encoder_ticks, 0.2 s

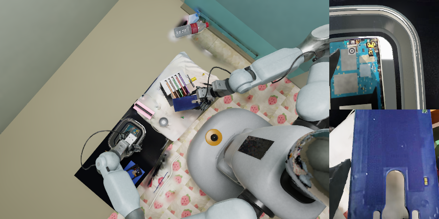R joints -31 24 -35 130 67 -37 15, 333 -59 216, 36 54 -76, 74 -66 -11, 74. L joints 9 -34 44 -71 -17 0 61, 457 279 95, 0 -48 -88, -100 1 0, 91. Camera 347 147 1286, 7 -8 -99, -78 -63 0
1694,2320,1652,3528,2815,1629,2217,74,2152,1666,2548,1242,1856,2044,2744,91

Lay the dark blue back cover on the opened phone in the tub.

1728,2364,1597,3511,2761,1628,2199,33,2155,1687,2554,1169,1865,2075,2739,92
